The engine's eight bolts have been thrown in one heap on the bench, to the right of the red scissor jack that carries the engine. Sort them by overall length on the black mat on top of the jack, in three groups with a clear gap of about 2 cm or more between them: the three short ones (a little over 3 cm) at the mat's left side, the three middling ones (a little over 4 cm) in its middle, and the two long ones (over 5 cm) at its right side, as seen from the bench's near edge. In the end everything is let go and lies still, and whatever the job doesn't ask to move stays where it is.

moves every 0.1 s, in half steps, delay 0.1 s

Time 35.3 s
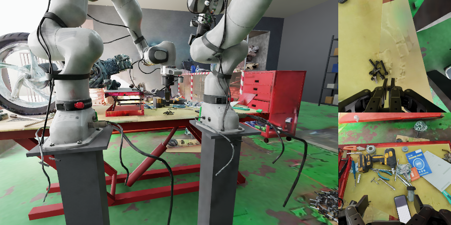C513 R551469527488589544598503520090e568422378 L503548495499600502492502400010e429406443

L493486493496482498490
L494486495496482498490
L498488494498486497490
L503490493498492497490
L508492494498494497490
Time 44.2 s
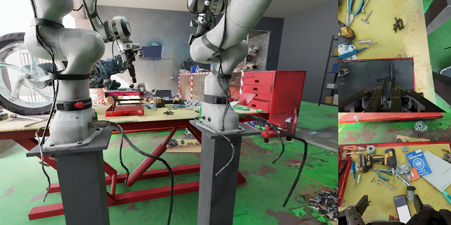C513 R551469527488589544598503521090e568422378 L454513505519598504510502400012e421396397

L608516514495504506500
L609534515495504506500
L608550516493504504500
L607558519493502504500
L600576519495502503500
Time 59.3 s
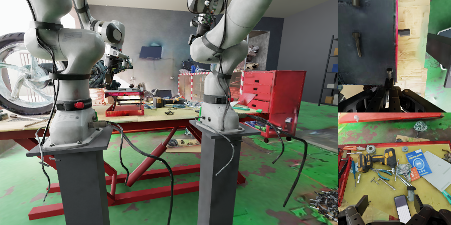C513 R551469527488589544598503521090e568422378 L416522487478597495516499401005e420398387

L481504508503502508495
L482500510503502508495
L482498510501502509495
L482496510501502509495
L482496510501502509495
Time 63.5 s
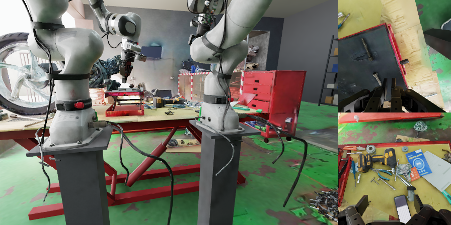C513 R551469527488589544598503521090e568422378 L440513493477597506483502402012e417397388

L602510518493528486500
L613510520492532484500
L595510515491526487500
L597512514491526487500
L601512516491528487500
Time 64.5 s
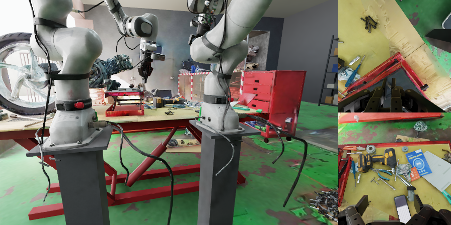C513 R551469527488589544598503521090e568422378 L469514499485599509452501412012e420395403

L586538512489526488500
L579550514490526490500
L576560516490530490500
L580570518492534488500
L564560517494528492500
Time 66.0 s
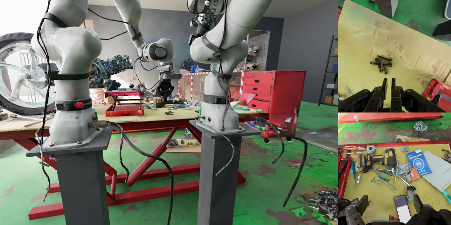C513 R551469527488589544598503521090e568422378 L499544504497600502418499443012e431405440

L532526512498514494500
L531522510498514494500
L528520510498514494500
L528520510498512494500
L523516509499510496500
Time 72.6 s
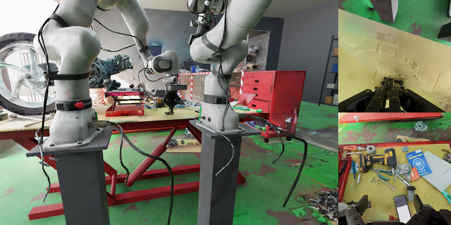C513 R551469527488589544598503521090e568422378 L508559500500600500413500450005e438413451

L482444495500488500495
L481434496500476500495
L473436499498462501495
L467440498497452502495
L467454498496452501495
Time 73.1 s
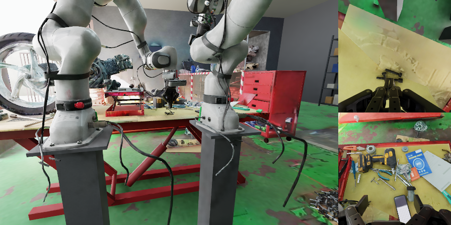C513 R551469527488589544598503521090e568422378 L507552502501600502420502441005e435410447

L467466498496456501495
L470476499494464499495
L473482496493468500495
L475484495493472500495
L478482496496472501495
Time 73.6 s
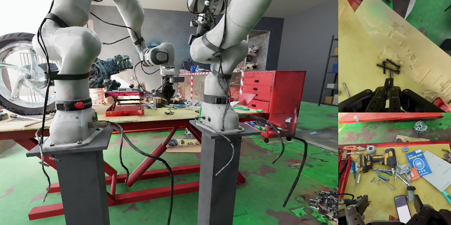C513 R551469527488589544598503521090e568422378 L503548505500600502435502424005e433407444

L479482497496474501495
L483482492496480501495
L488484489494488499495
L492486484494492499495
L492486484494494499495
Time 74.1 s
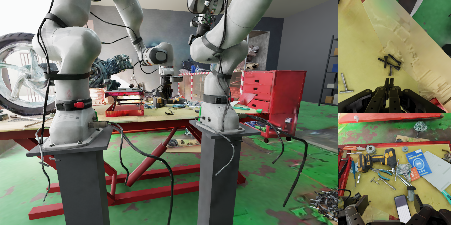C513 R551469527488589544598503521090e568422378 L500548507500600503444502417005e433407443

L493486486494494499495
L493486486494494499495
L494486487
L496490491
L498494494
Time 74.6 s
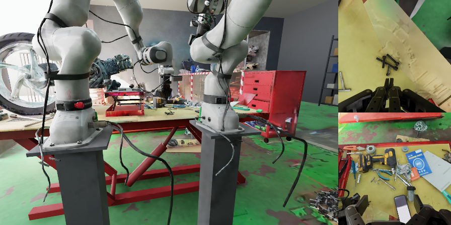C513 R551469527488589544598503521090e568422378 L500546505500600501447501415005e432406442

hold
L502504499
L503504501
L504504502
L504504502
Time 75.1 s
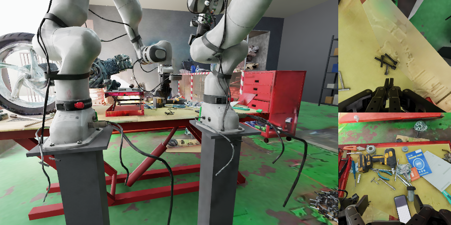C513 R551469527488589544598503521090e568422378 L499545504500600500447500415005e432405440

L504504502
L504504502
L504504502
L504504502
L504504502
L479468502503486505495
L456434499505470511495
L433400497507456514495
L421370493510448518495
L410360489512446518495
L404364483512444521495
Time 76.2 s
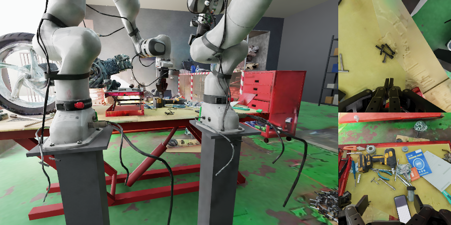C513 R551469527488589544598503521090e568422378 L492535505494600500463498407005e429402433

L399392479511448519495
L397418480508452516495
L404442483507458514495
L398466485505458514495
L393480485505458514495
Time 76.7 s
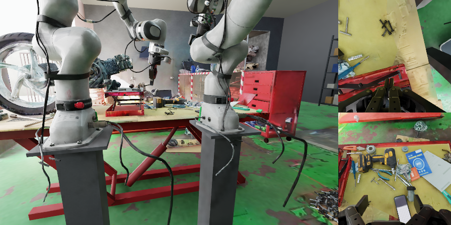C513 R551469527488589544598503521090e568422378 L476517503483598500489498401005e423397418

L394488487505460514495
L392492486506466513495
L390492488505472511495
L386492488507478510495
L388498489508484509495
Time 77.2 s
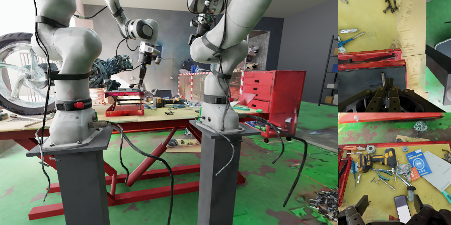C513 R551469527488589544598503521090e568422378 L460516501478597495509496400005e420396413

L397504488508490509495
L411506490507496507495
L423506497509500506495
L442502503509502506495
L452506508512502507495
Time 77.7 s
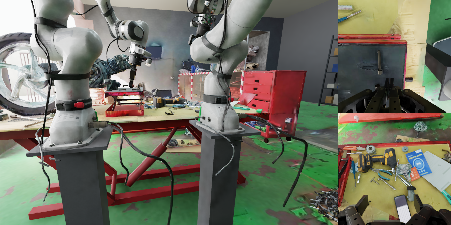C513 R551469527488589544598503520090e568422378 L446518498477597492516495401005e417395408

L460510508510504508495
L462512509510504508495
L461512510510504508495
L465506512510504508495
L466508514510504508495
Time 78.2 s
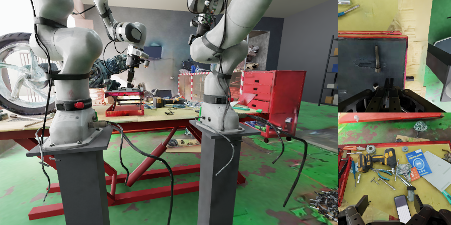C513 R551469527488589544598503520090e568422378 L444521497478597492516496401005e417395407

L470510513510504508495
L471508515508504509495
L473508514507502507495
L474506515507502507495
L475506517507502507495
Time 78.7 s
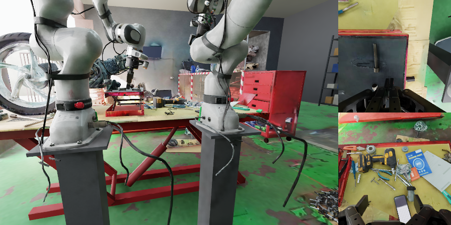C513 R551469527488589544598503520090e568422378 L443523497477597493516496401005e417395407

L477504516507502507495
L477504516507502507495
L477504516507502507495
L477504516507502507495
L480502513507502507495
L488502508506500505495
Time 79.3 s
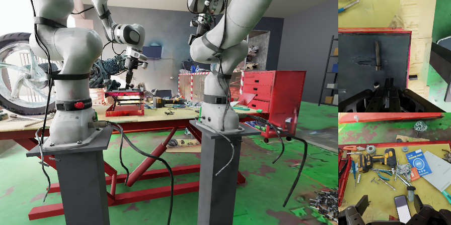C513 R551469527488589544598503520090e568422378 L441523498476597495514498401005e417395407

L495500503
hold
hold
hold
hold
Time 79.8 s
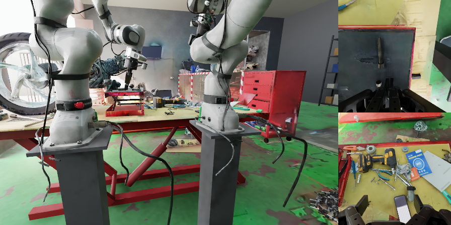C513 R551469527488589544598503520090e568422378 L439523499474597497515500401005e417395407

hold
hold
L500498500500500500514
L500498500500500500507
L500498500500500500507
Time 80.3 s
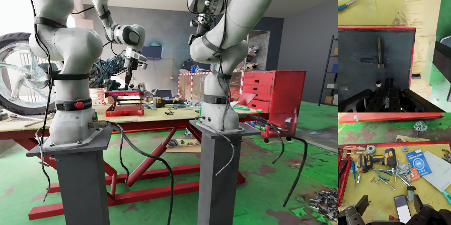C513 R551469527488589544598503520090e568422378 L439523499474597497515501401010e417395407

hold
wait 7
L504482499
L508464502
L535454505501508497500
L562448506498514494500
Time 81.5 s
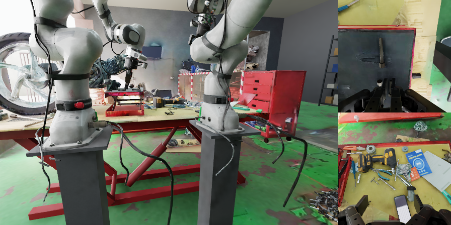C513 R551469527488589544598503520090e568422378 L440522499474597498515502401012e417395406

L574454503496518493500
L591470499493522490500
L601484499491524487500
L610494498490526485500
L588502498489520488500
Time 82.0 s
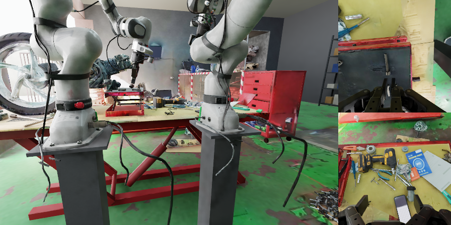C513 R551469527488589544598503520090e568422378 L451514502475597504504505400012e418395404

L592510503487522487500
L599518508487524487500
L614524512485526486500
L598526509485520486500
L598538509485520486500
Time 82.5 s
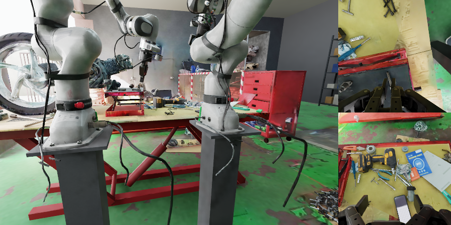C513 R551469527488589544598503520090e568422378 L465512502479597507490505401012e419395407

L599550510485522486500
L607560512486526483500
L589552507487520487500
L584564506487522487500
L579572507487524487500
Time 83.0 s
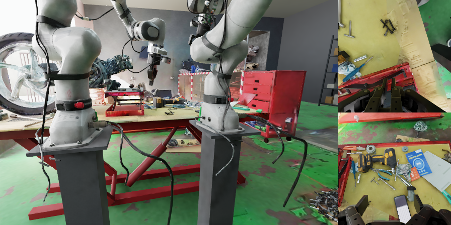C513 R551469527488589544598503520090e568422378 L478518504485598508478504403012e423396416

L582584510487526487500
L565572507488520489500
L566578508489522491500
L568582512489524491500
L574588513489528491500
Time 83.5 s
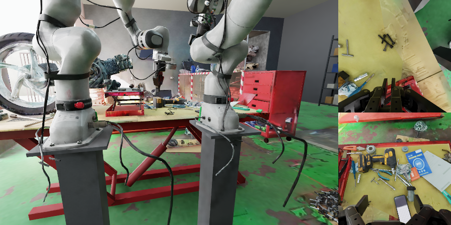C513 R551469527488589544598503520090e568422378 L488528505491599506466503406012e427399425

L558574511491522494500
L559578513491522494500
L555576513491522494500
L555572513493522493500
L551570511492522496500
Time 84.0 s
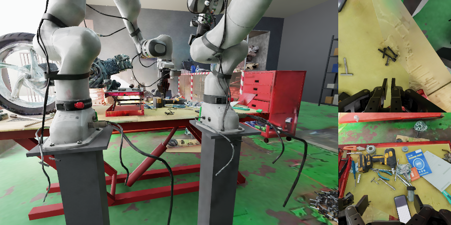C513 R551469527488589544598503520090e568422378 L497539505496600504455502411012e431403435

L540556509493516497500
L536550510493514497500
L533544509495512496500
L530542509495512496500
L526542506496512498500
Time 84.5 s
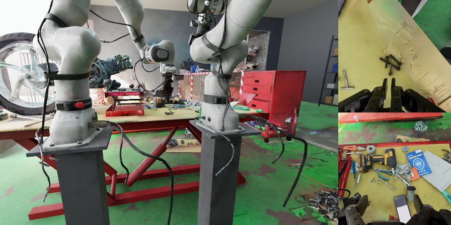C513 R551469527488589544598503520090e568422378 L502545506498600503449501414012e433407442

L526540506494512499500
L525540505494510499500
L526540506496510498500
L525540505496510498500
L521536505496508498500
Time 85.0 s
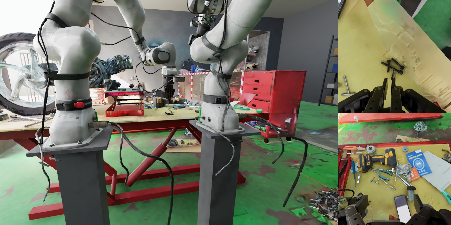C513 R551469527488589544598503520090e568422378 L504548507499600502446502416012e435408445

L517532503494506499500
L512528504496506501500
L512524504496506501500
L511524502496506501500
L511524502496506501500
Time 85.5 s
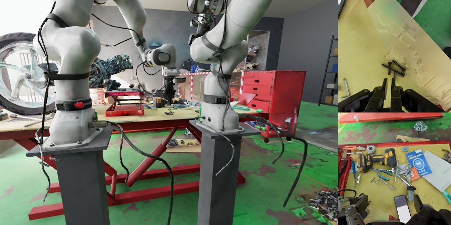C513 R551469527488589544598503520090e568422378 L505549507500600502445502417012e435410446

L508522502
L507518503
L502510503
L498502504
L496496501
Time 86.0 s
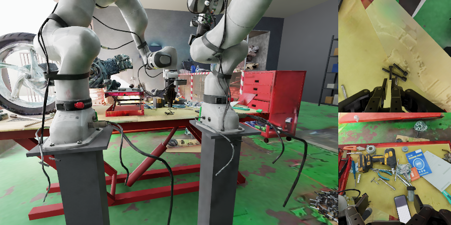C513 R551469527488589544598503520090e568422378 L507553507500600500443500418012e437412449

L494492499
L495492496
L495492496
L493492497
L494492499
L494492499
L496492498
L496494498
L497498495
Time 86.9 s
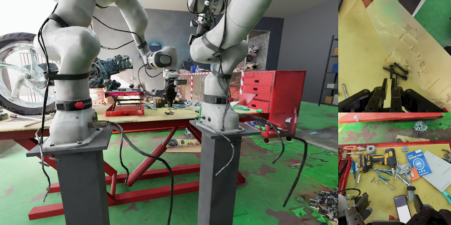C513 R551469527488589544598503520090e568422378 L507552508500600500443500418012e437412449

L497500495
L497502495
L497502495
L498502497
hold
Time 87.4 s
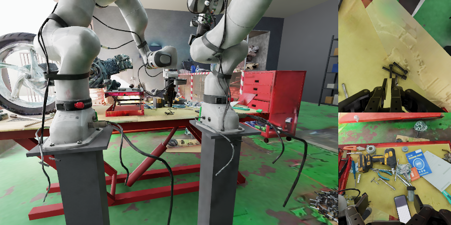C513 R551469527488589544598503520090e568422378 L507552507499600500443500418012e437411449

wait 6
L506512498
L511520495
L513526494
L514528495
L513530498
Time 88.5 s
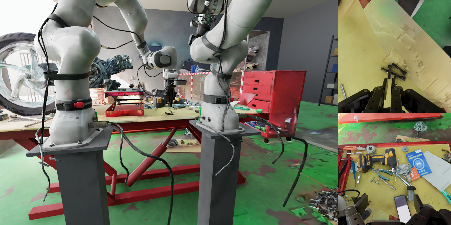C513 R551469527488589544598503520090e568422378 L506553506500600500442500418012e437411448

L513534501
L512536504
L511536505
L511536505
L512534507
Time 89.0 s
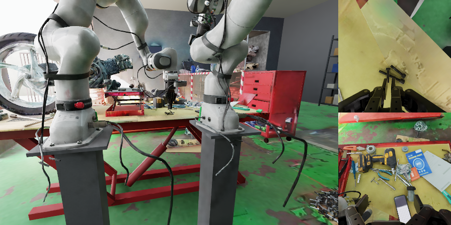C513 R551469527488589544598503520090e568422378 L507555505500600500442500419012e438412449

L512530507
L512526507
L512522507
L513520508
L513520508
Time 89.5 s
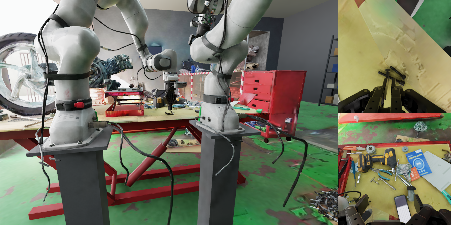C513 R551469527488589544598503520090e568422378 L507557505500600500442500418012e438413450

L512518507
L510514508
L508508509
L506502508
L502498503
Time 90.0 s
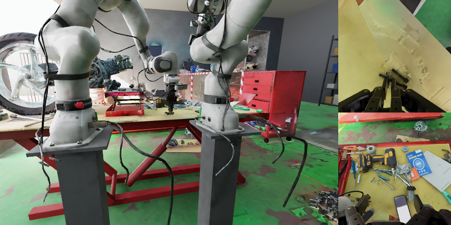C513 R551469527488589544598503520090e568422378 L508560506500600500443500418012e439415452

L500496500
L498496497
L495496496
L495496496
L496496498
L495496496
L495496496
L495496496
L495496496
L495496496500500500488
L496496498500500500488
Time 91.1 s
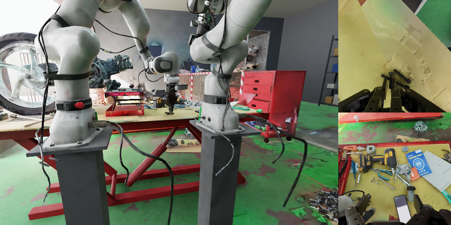C513 R551469527488589544598503520090e568422378 L509560507500600500443500418012e440415452

L496496498500500500488
L496496498500500500495
L496496498500500500495
L496496498500500500495
L496496498
L496498498
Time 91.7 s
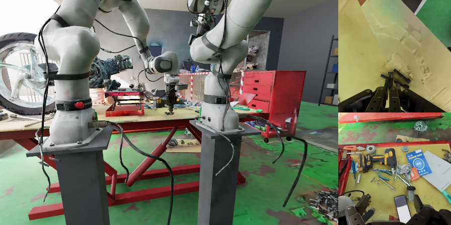C513 R551469527488589544598503520090e568422378 L508560506500600500443500418005e439415452

hold
hold
L500486500
L500472500
L497456499500490500495
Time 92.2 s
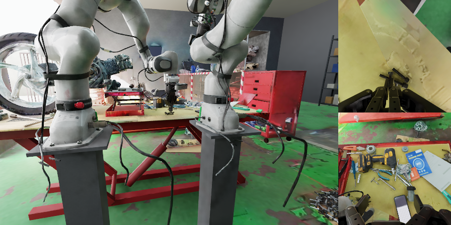C513 R551469527488589544598503520090e568422378 L508559506500600500443500418005e439414451

L493444497499480498495
L484446491499466498495
L478452486498456497495
L469464483497450495495
L466474482497452495495
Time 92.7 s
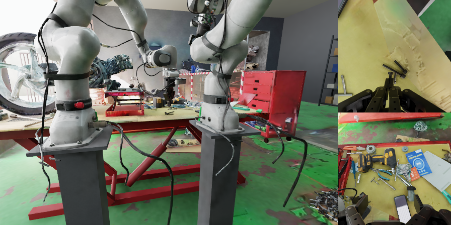C513 R551469527488589544598503520090e568422378 L505550507499600502456501410005e436410446

L473484485495462496495
L478488489498468497495
L483492490497470495495
L487492492497472495495
L490492492497474495495
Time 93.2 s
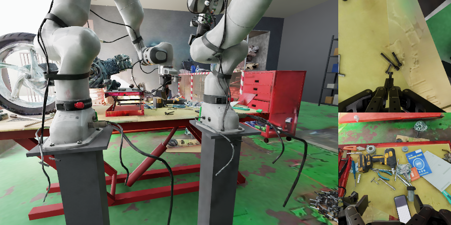C513 R551469527488589544598503520090e568422378 L499547506498600502477501403005e434406442

L494494495497480495495
L497494495497482495495
L494494495498480494495
L494494495498480494495
L499494496498484494495
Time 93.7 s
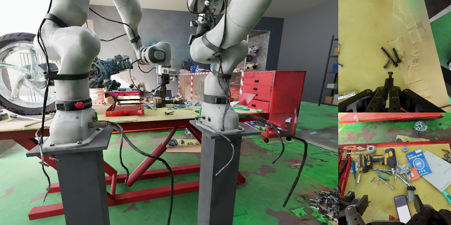C513 R551469527488589544598503520090e568422378 L496547505498600501489501401005e433405440

L505494497498490494495
L509494499498494494495
L512496499498496494495
L512498499498496494495
L510498500
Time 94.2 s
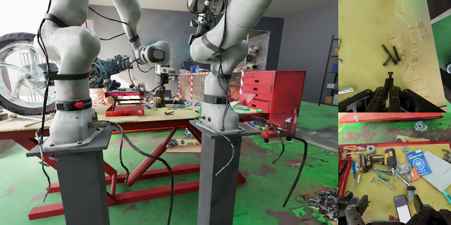C513 R551469527488589544598503520090e568422378 L495546504498600501494500400005e432405439

L508500502
L506500501
hold
hold
hold
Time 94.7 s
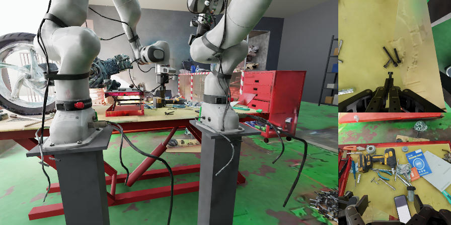C513 R551469527488589544598503520090e568422378 L496546505500600500495500400005e432405439

hold
hold
L481460496503498498495
L461418495505496494495
L439380493509494492495
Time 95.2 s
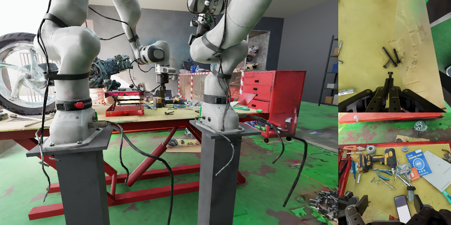C513 R551469527488589544598503520090e568422378 L496545504501600500495500400005e431404437

L419354492510492490495
L402350484512492492495
L396354479513492494495
L394390475511492495495
L393422474509492496495
